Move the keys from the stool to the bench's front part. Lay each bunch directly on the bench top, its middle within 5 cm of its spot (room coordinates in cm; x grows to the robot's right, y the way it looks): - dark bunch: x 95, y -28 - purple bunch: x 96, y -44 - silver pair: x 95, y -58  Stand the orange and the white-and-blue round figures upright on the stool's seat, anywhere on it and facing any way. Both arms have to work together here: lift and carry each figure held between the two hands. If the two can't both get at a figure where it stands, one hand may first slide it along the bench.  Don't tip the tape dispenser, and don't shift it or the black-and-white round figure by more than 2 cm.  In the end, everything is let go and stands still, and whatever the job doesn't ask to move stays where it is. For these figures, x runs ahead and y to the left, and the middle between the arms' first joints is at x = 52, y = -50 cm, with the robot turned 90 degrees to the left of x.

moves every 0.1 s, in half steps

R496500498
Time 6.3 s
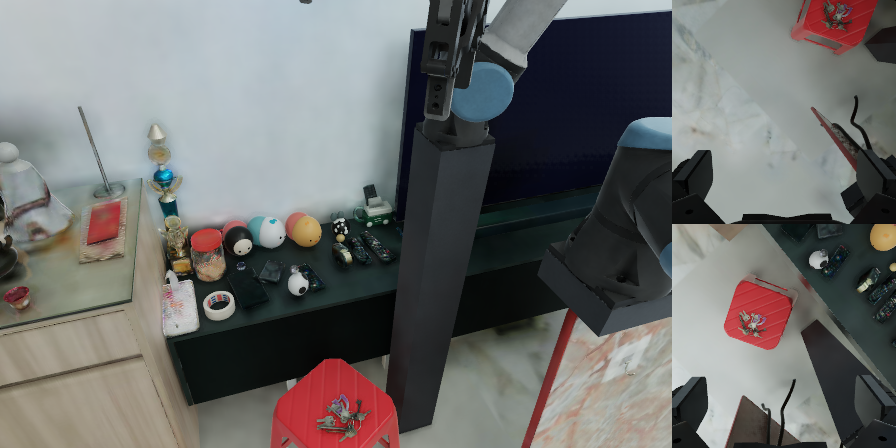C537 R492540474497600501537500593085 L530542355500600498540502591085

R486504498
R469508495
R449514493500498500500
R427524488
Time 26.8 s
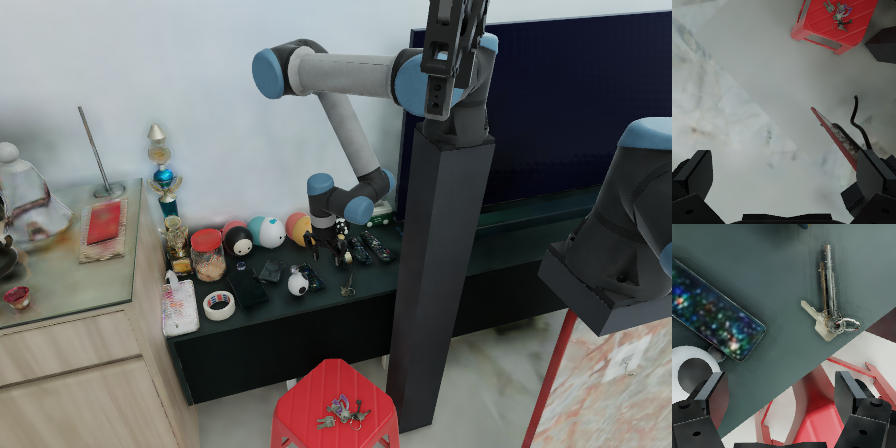C537 R494736521506600506594497466062 L530542355500600498540502591085

R490488498
R493494501
R495496502
hold
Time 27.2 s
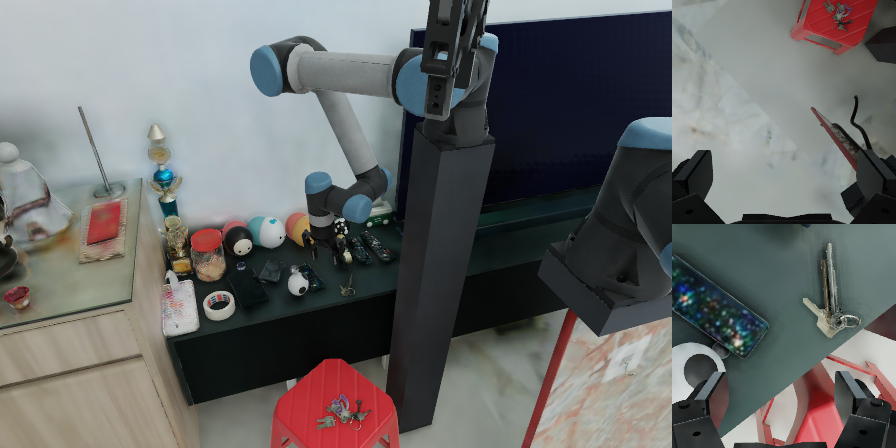C537 R492735521506600506594496465062 L530542355500600498540502591085

hold
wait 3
R499508493
R489526471501498503500
R474556439500494504500
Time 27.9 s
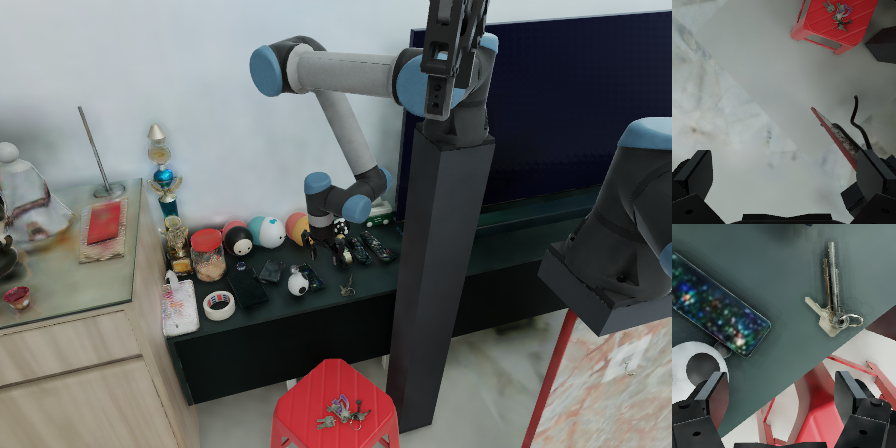C537 R492735520506600506594497466062 L530542355500600498540502591085

R463590395498490504500
R456622350498488506500
R460650306496484505500
R472624338497488503500
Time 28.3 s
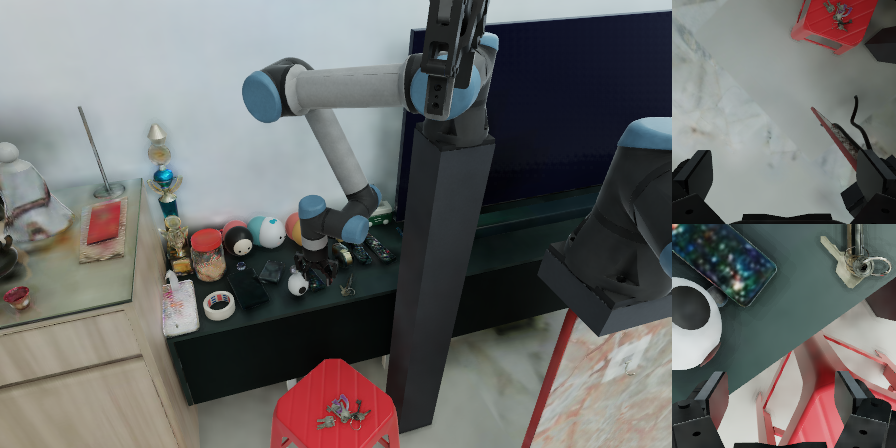C537 R486748505503600506595499470062 L530542355500600498540502591085

R486638311496486505500
R506650289496484505500
R511620328497488503500
R534634306495486502500
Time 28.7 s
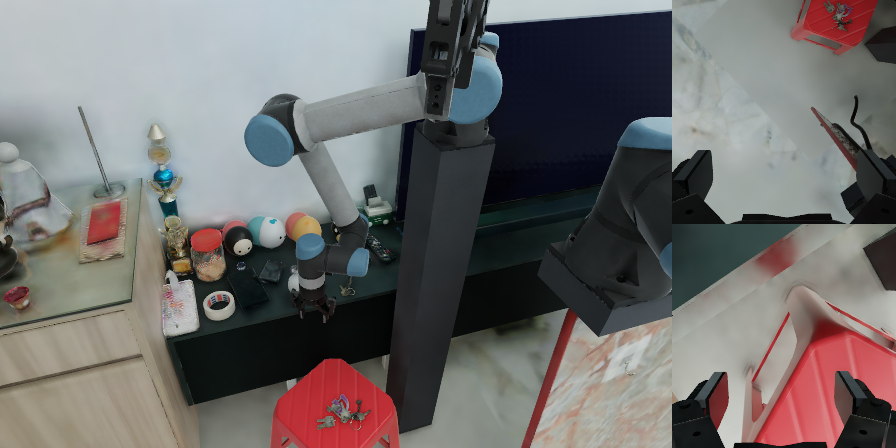C537 R485764482501600505597500476062 L530542355500600498540502591085

R559640294495486502500
R554612334496488500500
R576618326496488500500
R590616332494486499500
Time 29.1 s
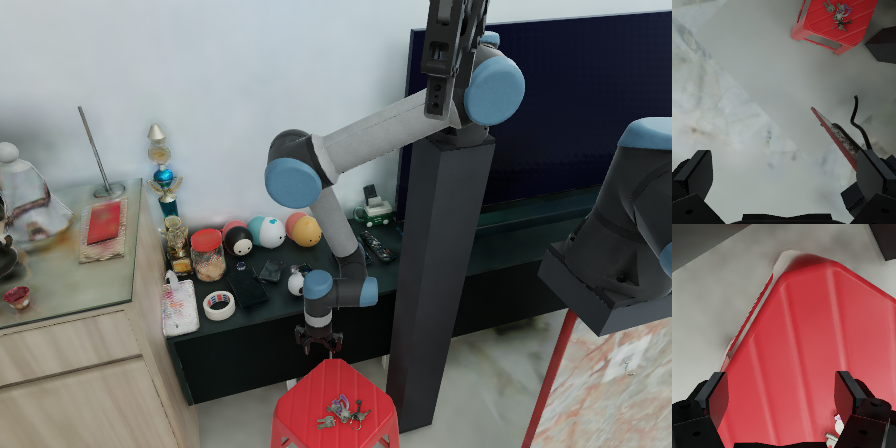C537 R490779461500600503598501481062 L530542355500600498540502591085

R601612337494488499500
R601602356494488499500
R586578391496490498500
R563554429498494499500
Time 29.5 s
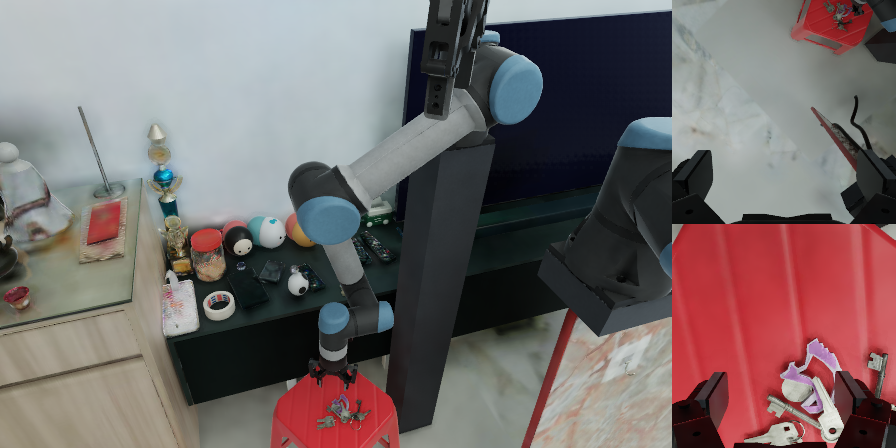C537 R501790443499600500599501486062 L530542355500600498540502591085

R541532461
R526518481
R517510492
R512506497
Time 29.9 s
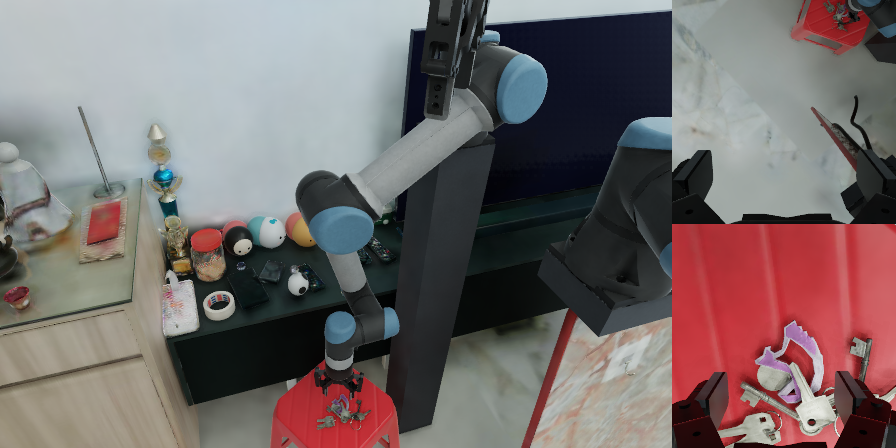C537 R504793439499600500599501487062 L530542355500600498540502591085

R509506500
R508504501
R506504501
hold
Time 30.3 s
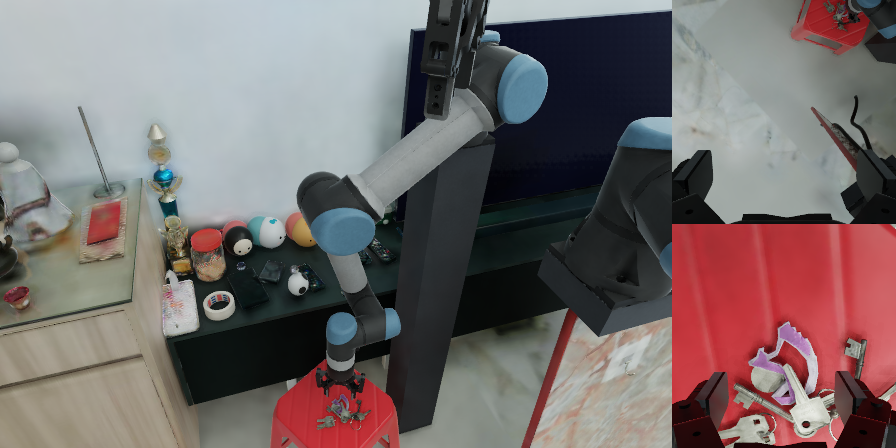C537 R505793439500600500599500487062 L530542355500600498540502591085

hold
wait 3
R497506501
R497512501
R497518501
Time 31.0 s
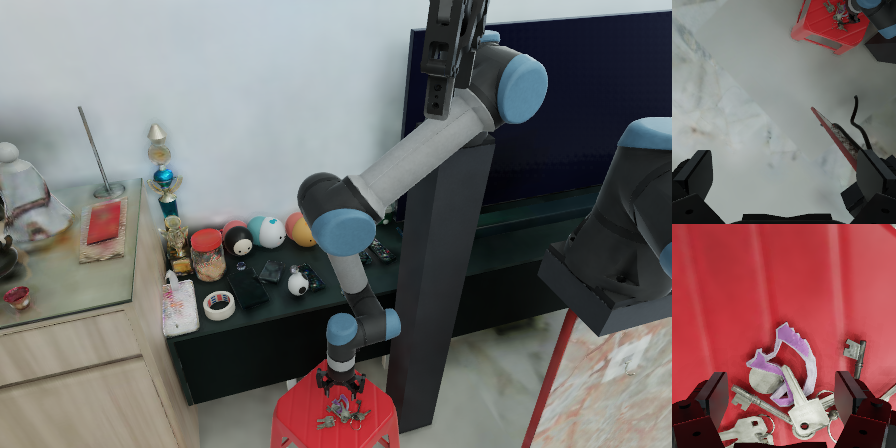C537 R505794439500600500599500487062 L530542355500600498540502591085

R499522502
R499522502
R499522502
R499520502
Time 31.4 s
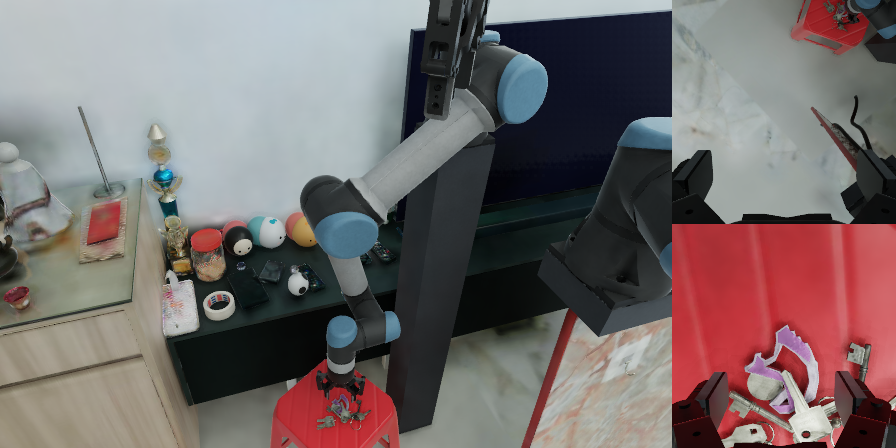C537 R505797439500600500599500487062 L530542355500600498540502591085

R499518502
R499518502
R500516500500498500500
R500514500
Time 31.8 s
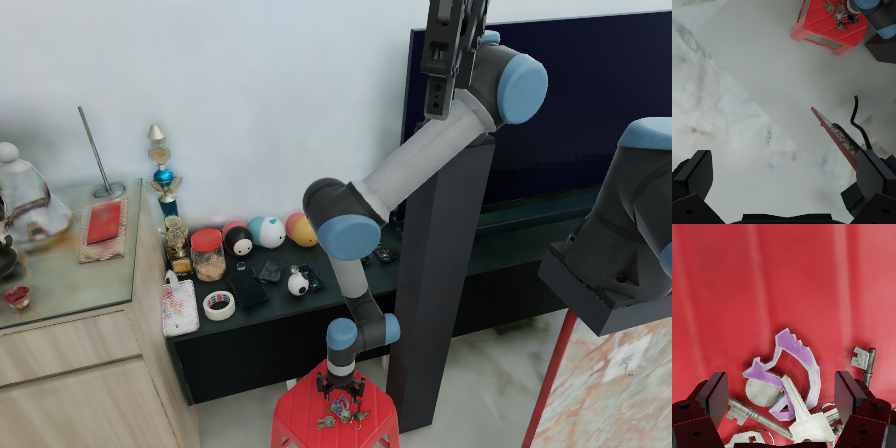C537 R505799439500600500599500487062 L530542355500600498540502591085

R500512500
R499510502
R501508503
R501508503
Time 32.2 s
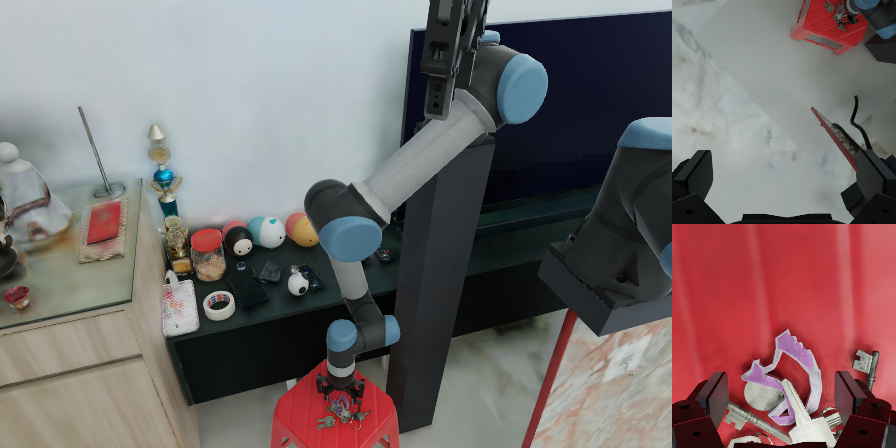C537 R505800439500600500599500488062 L530542355500600498540502591085

R501508503
R499508502
R500508500
R500508500
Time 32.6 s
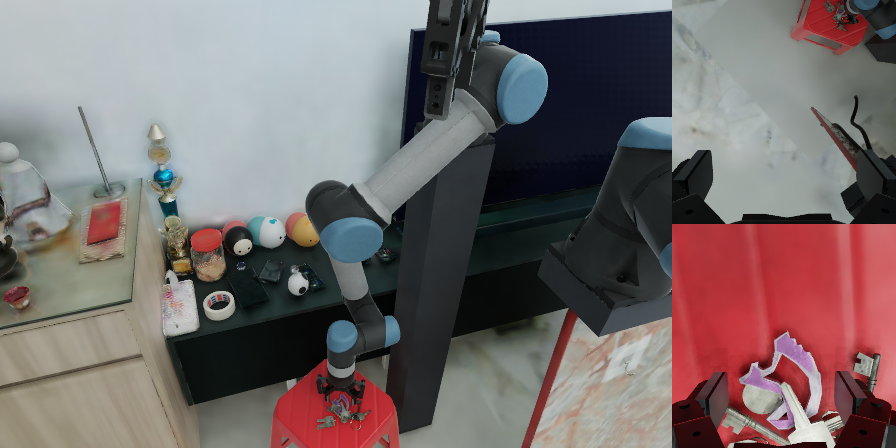C537 R505801439500600500599500488062 L530542355500600498540502591085

R500508500
R499508502
R499508502
R499508502
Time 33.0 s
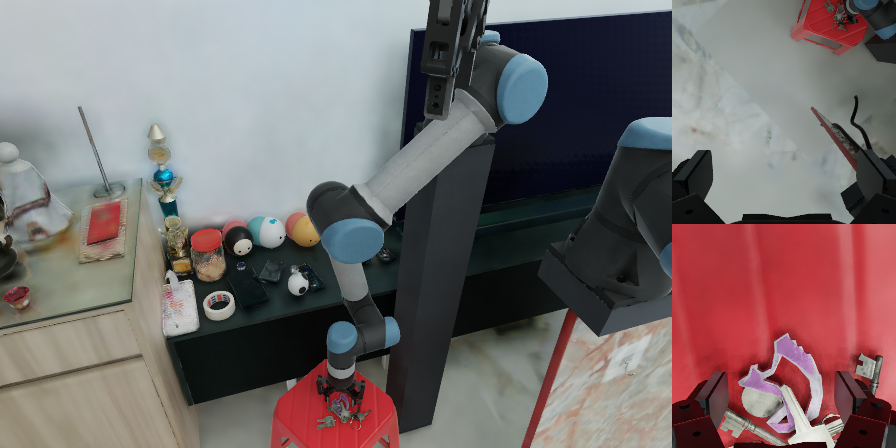C537 R505802440500600500599500488062 L530542355500600498540502591085

R500508500
R500506500
R500504500
hold
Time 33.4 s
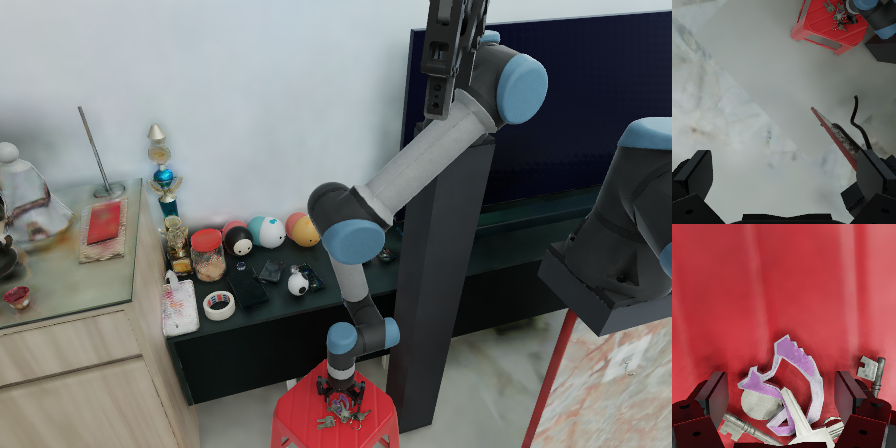C537 R505803440500600500599500488062 L530542355500600498540502591085

hold
hold
R500500500500498500460
R500500500500498500460
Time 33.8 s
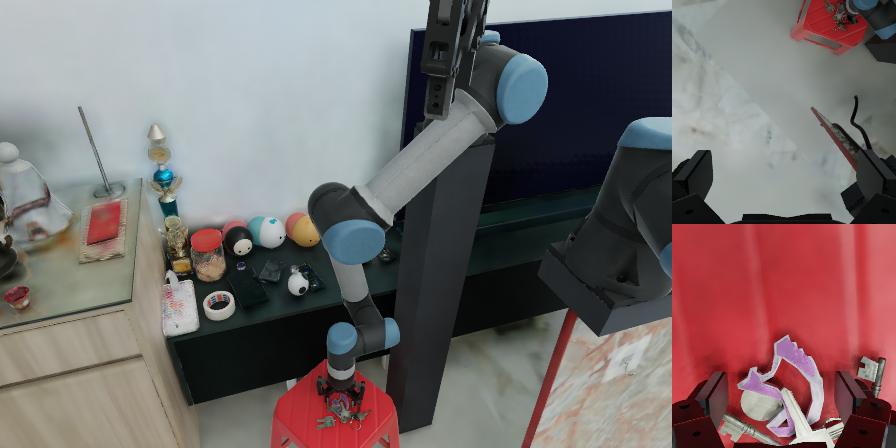C537 R505803440500600500599500488062 L530542355500600498540502591085

R500500500500498500460
hold
R500500500500500500460
R499496502500500500460
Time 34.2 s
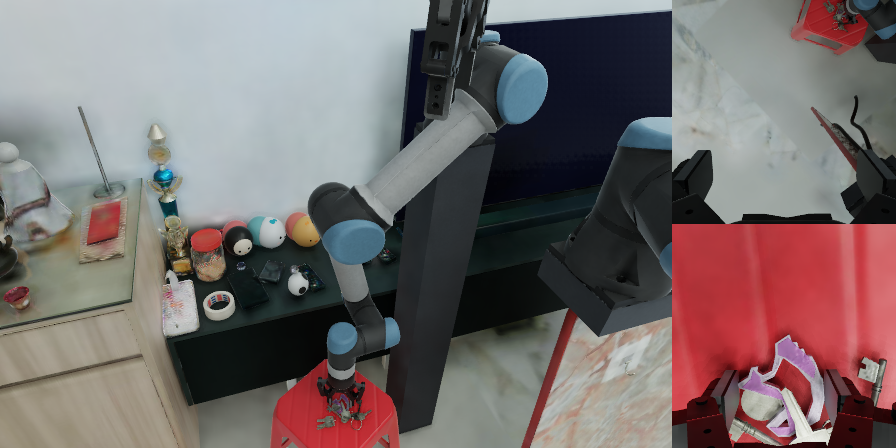C537 R505803440500600500599500489049 L530542355500600498540502591085

R499496502500500500460
R499496502500500500460
R497496501
R496496500
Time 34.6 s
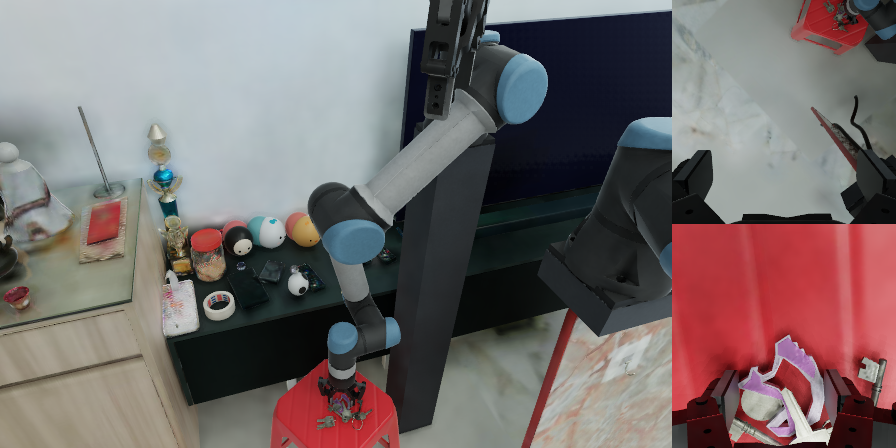C537 R506803440500600500599500489049 L530542355500600498540502591085

R494496498
R494496498
R494492498
R494488498
R496478498
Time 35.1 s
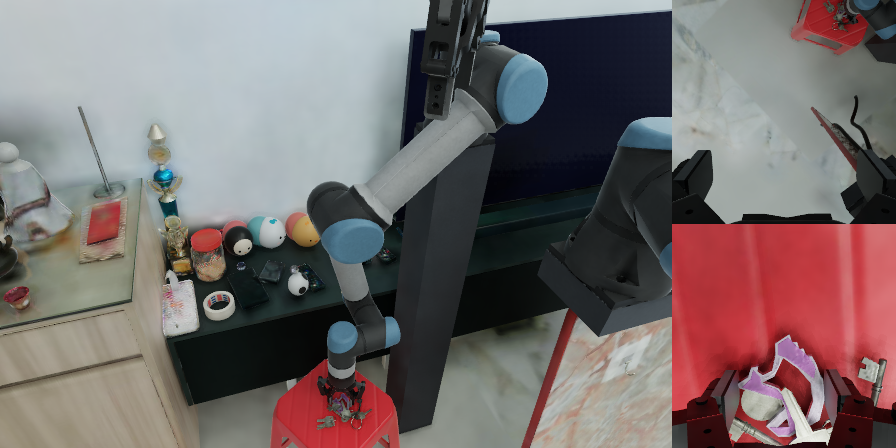C537 R505802440500600500599500489049 L530542355500600498540502591085

R498468499
R498432499
R499398502
R496370514
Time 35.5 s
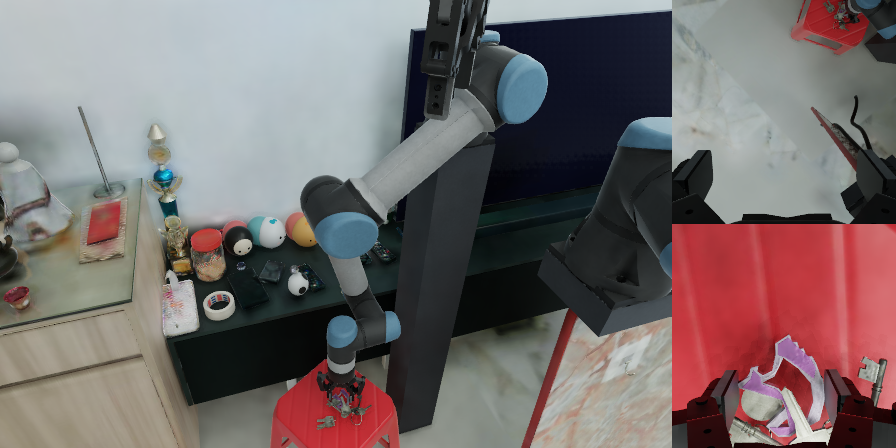C537 R505795440500600500599500489049 L530542355500600498540502591085

R493354527500504500490
R489352552498506499490
R482356573498508499490
R479364589499508497490
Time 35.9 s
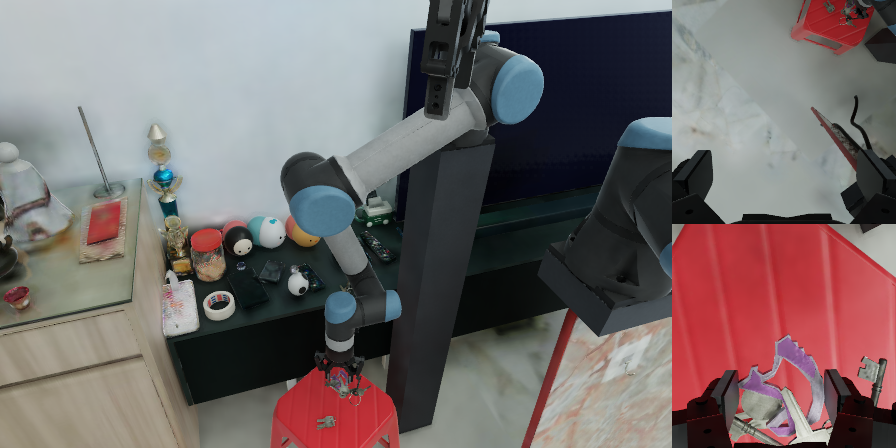C537 R504777445500600500599500487049 L530542355500600498540502591085

R476368601499508497490
R474372606499510497490
R475374609499510497490
R481404583498508499490
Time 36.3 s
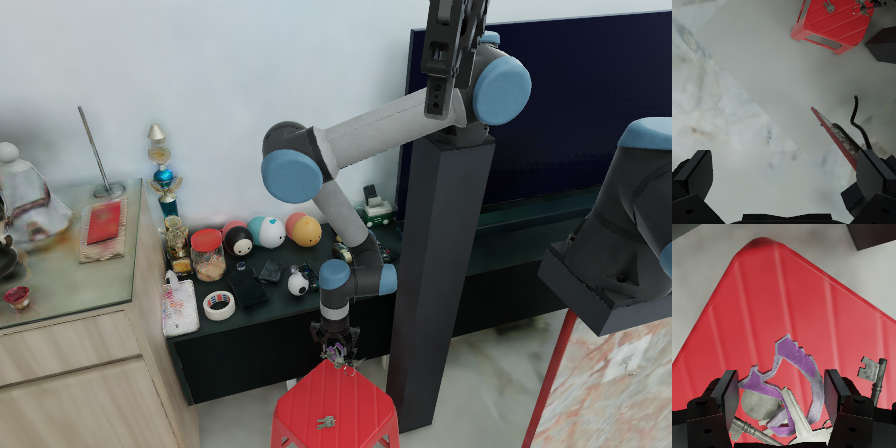C537 R501762458501600499599499483049 L530542355500600498540502591085

R487434555
R493462532
R495482515
R499492506
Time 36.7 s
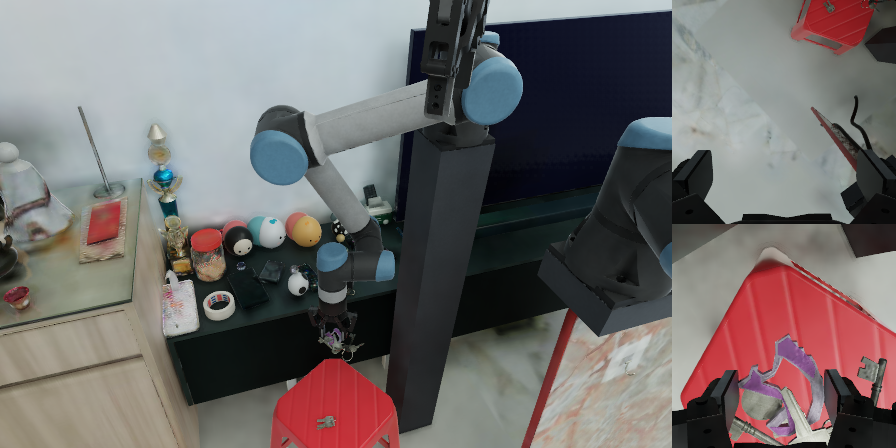C537 R499756463501600499598499481049 L530542355500600498540502591085

hold
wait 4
R499502502
R497502512501498498490
R493504525501496498490
